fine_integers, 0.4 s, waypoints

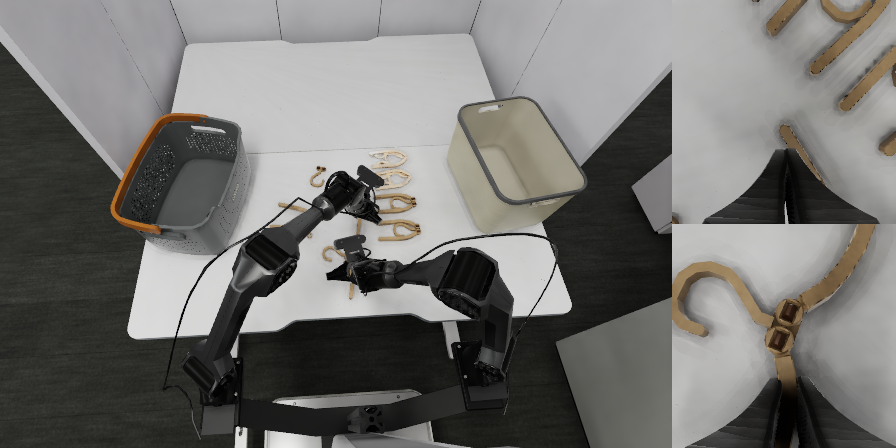R 274 -26 18, 45 9 -89, 18 -98 -1, 10. L 418 -55 86, 29 -19 -94, -69 -72 -7, 0. Camera -117 46 993, 48 -3 -88, -6 -100 0
27391,-2565,1823,-29909,-2686,-7333,1011,41847,-5462,8553,27997,-11516,5399,0

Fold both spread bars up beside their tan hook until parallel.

27391,-2565,1822,-29915,-2695,-7324,0,40479,-6909,7142,27858,-11871,4024,0
